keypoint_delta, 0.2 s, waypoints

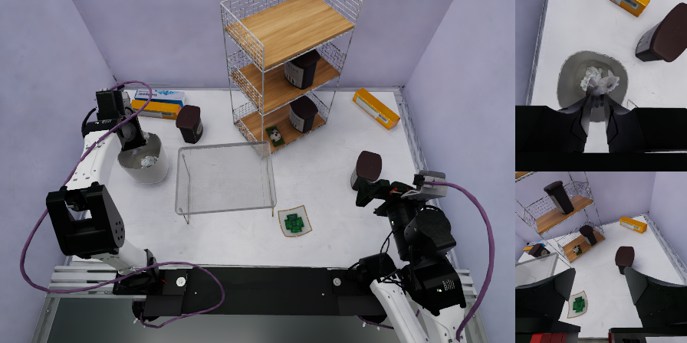R 283 653 337, -2 9 100, 96 27 -1, 91. L -383 774 545, -15 78 61, 96 -4 28, 18. Camera 940, -1 87 49, 100 2 0

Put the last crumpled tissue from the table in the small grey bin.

R500500500500500500500500500 L490515521496502495507500500
